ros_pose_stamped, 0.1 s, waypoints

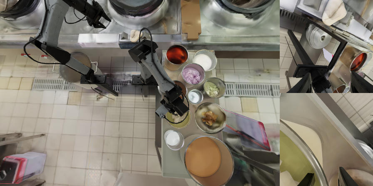R -216 -373 103, -24 -9 -97, 66 72 -23, 27. L 242 18 324, 14 -49 -86, 46 -74 50, 46. Camera -263 -228 870, 19 7 -98, 4 -100 -6
right_pose: {position: {x: -0.2161, y: -0.3735, z: 0.1031}, orientation: {x: -0.364, y: -0.922, z: 0.087, w: 0.094}}
right_gripper: {position: 0.0273}
left_pose: {position: {x: 0.2422, y: 0.0181, z: 0.3241}, orientation: {x: 0.932, y: 0.248, z: 0.004, w: 0.265}}
left_gripper: {position: 0.0464}

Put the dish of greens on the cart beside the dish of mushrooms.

right_pose: {position: {x: -0.2115, y: -0.3776, z: 0.1347}, orientation: {x: -0.366, y: -0.920, z: 0.094, w: 0.102}}
right_gripper: {position: 0.0277}
left_pose: {position: {x: 0.2417, y: 0.0186, z: 0.3232}, orientation: {x: 0.932, y: 0.249, z: 0.003, w: 0.264}}
left_gripper: {position: 0.0446}
